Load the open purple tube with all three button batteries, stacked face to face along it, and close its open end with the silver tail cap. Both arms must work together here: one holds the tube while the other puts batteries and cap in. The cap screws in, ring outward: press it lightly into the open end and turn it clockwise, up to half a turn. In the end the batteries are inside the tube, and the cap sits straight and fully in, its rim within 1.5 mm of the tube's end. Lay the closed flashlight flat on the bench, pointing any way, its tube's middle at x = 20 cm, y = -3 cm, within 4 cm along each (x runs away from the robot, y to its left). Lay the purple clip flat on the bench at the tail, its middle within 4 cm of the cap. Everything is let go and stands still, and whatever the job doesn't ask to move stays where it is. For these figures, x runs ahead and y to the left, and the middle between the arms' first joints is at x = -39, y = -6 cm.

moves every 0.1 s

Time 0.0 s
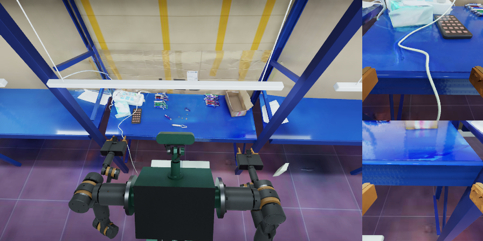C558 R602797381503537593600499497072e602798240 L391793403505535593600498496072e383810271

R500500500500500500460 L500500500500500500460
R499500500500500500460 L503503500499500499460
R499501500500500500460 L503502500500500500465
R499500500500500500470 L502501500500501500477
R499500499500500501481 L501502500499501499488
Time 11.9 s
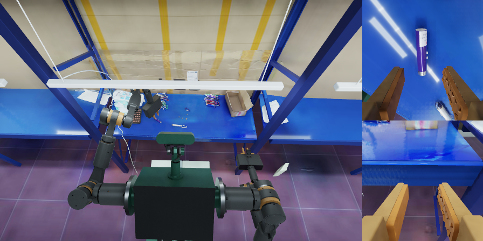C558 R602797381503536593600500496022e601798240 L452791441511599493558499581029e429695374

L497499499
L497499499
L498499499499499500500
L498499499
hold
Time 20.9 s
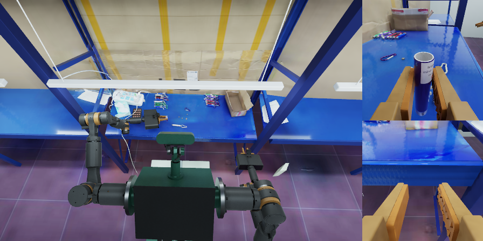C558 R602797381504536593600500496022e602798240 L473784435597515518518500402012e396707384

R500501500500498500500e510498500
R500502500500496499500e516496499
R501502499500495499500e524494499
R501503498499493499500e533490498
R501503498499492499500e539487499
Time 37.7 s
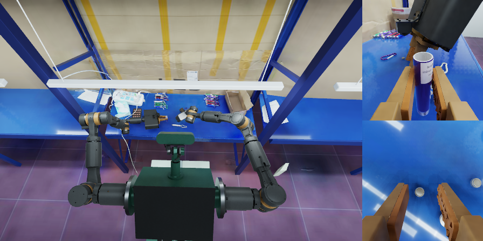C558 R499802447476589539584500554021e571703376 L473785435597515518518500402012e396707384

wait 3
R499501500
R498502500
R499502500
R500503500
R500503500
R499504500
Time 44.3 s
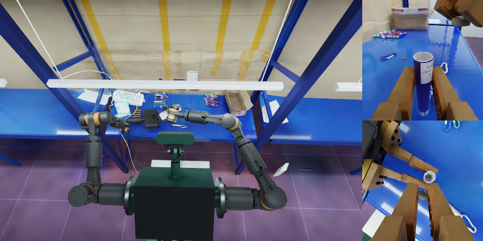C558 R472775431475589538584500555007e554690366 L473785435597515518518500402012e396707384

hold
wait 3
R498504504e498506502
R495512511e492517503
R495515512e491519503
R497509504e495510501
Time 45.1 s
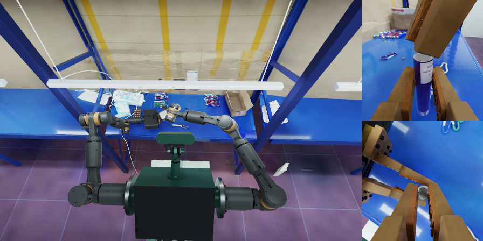C558 R471779435475589538584500554007e552694367 L473785435597515518518500402012e396707384

R499502500
hold
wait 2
R504492493
R507483486
R505487492
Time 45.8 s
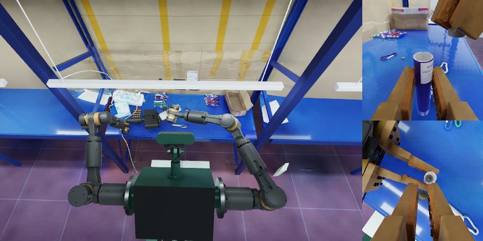C558 R472775432475589538584500555007e554691367 L473785435597515518518500402012e396707384

R502496499
hold
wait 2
R498504504e497507501
R495513511e492518503
R494515511e491520503
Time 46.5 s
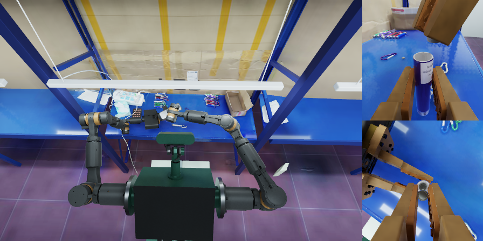C558 R472778435476589539584500554007e553693367 L473785435597515518518500402012e396707384

R496508504e495510501
R499502500
hold
hold
hold
hold
Re500501500
R500499500e500500500
Re499500500
Re499500500
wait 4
R503492493
R507484486
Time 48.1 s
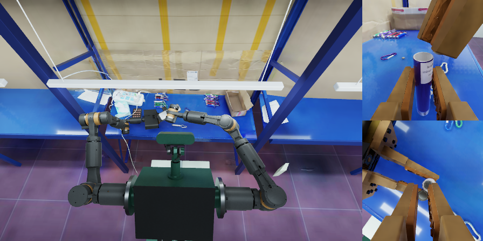C558 R471777433475589538584500555007e553694367 L473785435597515518518500402012e396707384

R505488491
R502496498
hold
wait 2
R498504505e497507501
R495512512e492518503
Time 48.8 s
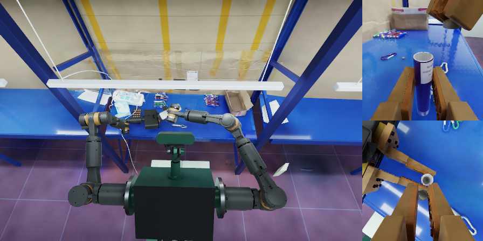C558 R472776433475589539584500554007e554691367 L473785435597515518518500402012e396707384

R494514512e491519503
R496508504e495510501
R499502500
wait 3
R500501500e500501500
R500504501e500502501
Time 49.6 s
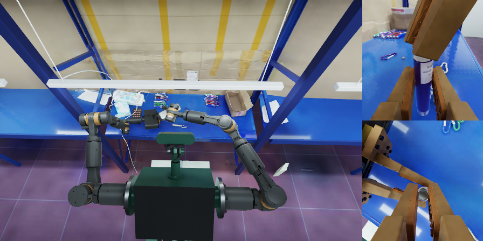C558 R471779436475589538584500554007e552696368 L473785435597515518518500402012e396707384

R500505501e499502500
R501502500e500501500
hold
hold
hold
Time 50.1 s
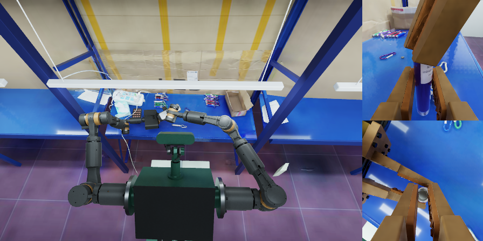C558 R471780435476589538584499555007e552696368 L473785435597515517518500402012e396707384

hold
R500500500500500500514
R499501500500500500506
hold
hold
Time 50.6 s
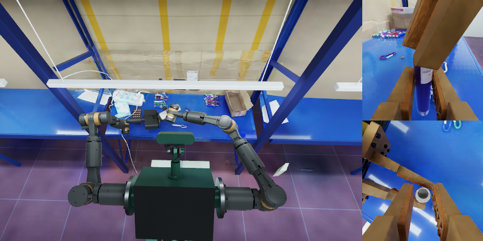C558 R471780436476589538584500554013e552696368 L473785435597515517518500402012e396707384

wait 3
R500496500
R501493500
R510488506500500500508
R519482511500500500508
R513488508e506487498
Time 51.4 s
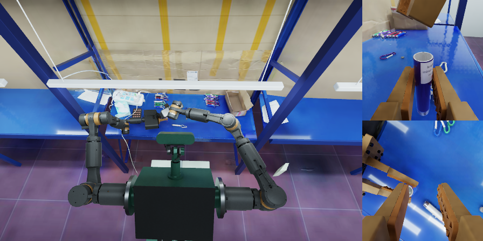C558 R475775437475589538584500555021e555694368 L473785435597515517518500402012e396707384

R503496502e498492496
hold
hold
hold
R518515516e513509509
R560550546e542530528
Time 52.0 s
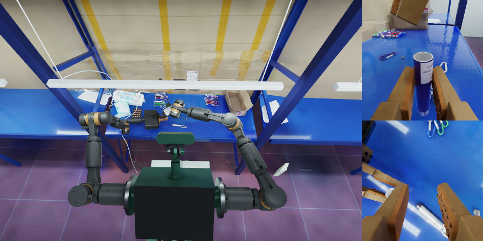C558 R482779443474589539583500555021e559694370 L473785435597515517518500402012e396707384

R597581559e565547536
R587574541e557541526
R542536515e526519510
R508507502
hold
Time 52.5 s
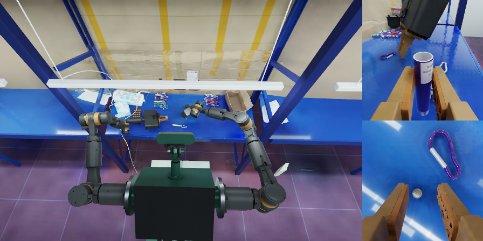C558 R509802456476589538584500554021e577707378 L473785435597515517518500402012e396707384

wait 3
R499501499
R498502499
R498502499
R499502499
R500503500
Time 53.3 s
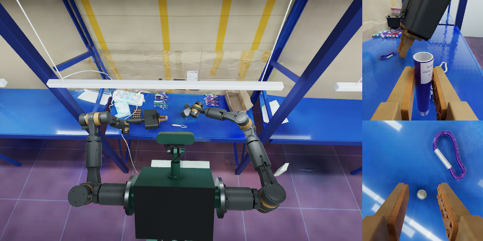C558 R508802456475589538584500554021e577707378 L473785435597515517518500402012e396707384

R500502500
R500502500
R500503500
R500503500
R500502500
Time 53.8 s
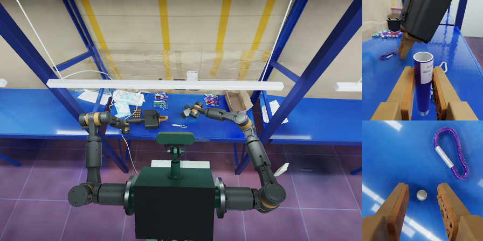C558 R508803456475589538584500554021e576708378 L473785435597515517518500402012e396707384

R500503500
R500502500
R500502500
R500503500
R500502500
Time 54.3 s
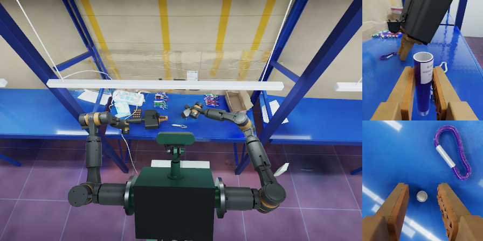C558 R508804456475589538584500554021e576709378 L473785435597515517518500402012e396707384

R500500500
hold
R500500499
R500499499
R501498499
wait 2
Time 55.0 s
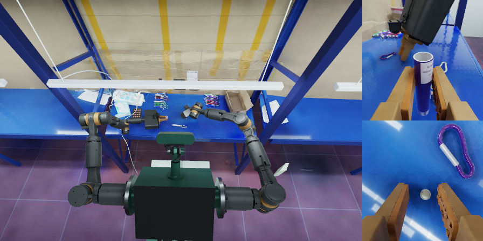C558 R507804455475589538584500555021e576708378 L473785435597515517518500402012e396707384

hold
R500501500
hold
R500500500500500500495
R500500500500500500495
R500501500500500500495
R500500501500500500495
R500500500500500500495
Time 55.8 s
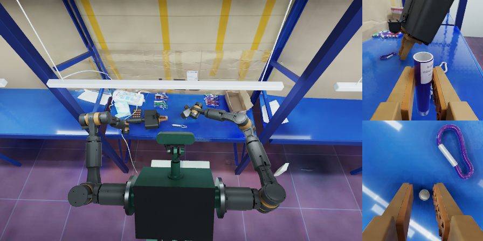C558 R508804456475589538584500554014e576708378 L473785435597515517518500402012e396707384

R500500500500500500495
R500500500500500500495
hold
hold
hold
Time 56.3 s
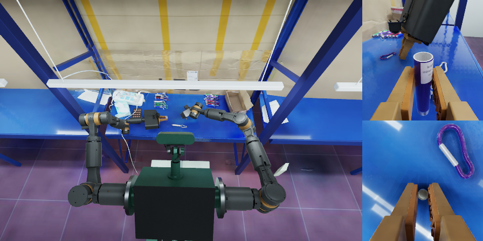C558 R507804456475589538584500554007e576708378 L473785435597515517518500402012e396707384

hold
hold
R500498500500500500495
R500495500500500500495
R491486494500500500495
R483478487500500500495
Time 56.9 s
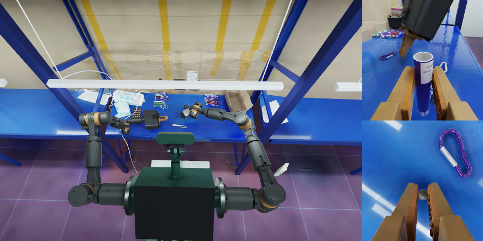C558 R506800454476589538584500554007e575706378 L473785435597515517518500402012e396707384

R473474481500500500495
R467473477500500500509
R464474474
R465474475
R465474475
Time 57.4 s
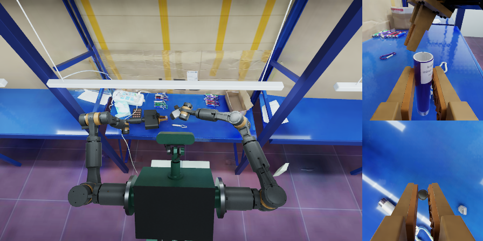C558 R488787442476589538584500554007e565696373 L473785435597515517518500402012e396707384

R464473475
R464473474
R464473474
R479485485
R494496496
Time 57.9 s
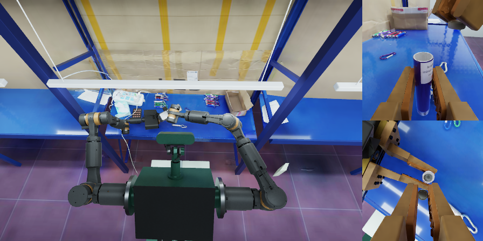C558 R472775431475589538584500555007e554690367 L473785435597515517518500402012e396707384

hold
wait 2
R498503504e497506501
R493509511e491516502
R493511511e490518502
R496507504e495509501
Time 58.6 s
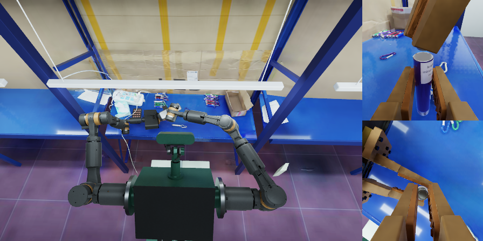C558 R471778436476589538584500554007e552695367 L473785435597515517518500402012e396707384

R499502501
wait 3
Re500500500
R500500499e500499500
Re499499499
Re499499499
hold
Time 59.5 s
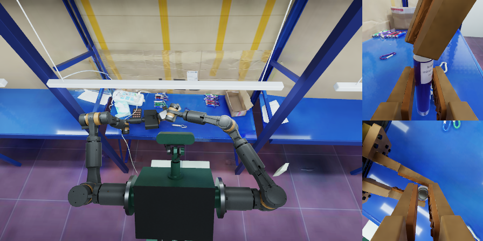C558 R471779435476589538584500554007e552695367 L473785435597515517518500402012e396707384

hold
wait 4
R500502500e499501500
R500505501e499503501
R500505501e499504501
R500503500e500502501
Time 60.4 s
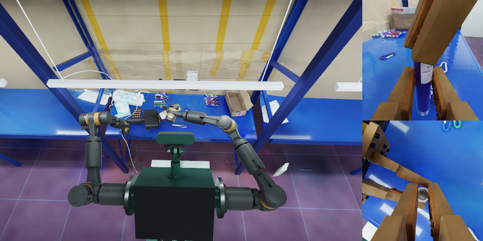C558 R471780436476589538584500554007e552696367 L473785435597515517518500402012e396707384

hold
hold
hold
hold
R500500500500500500514
R500500500500500500506
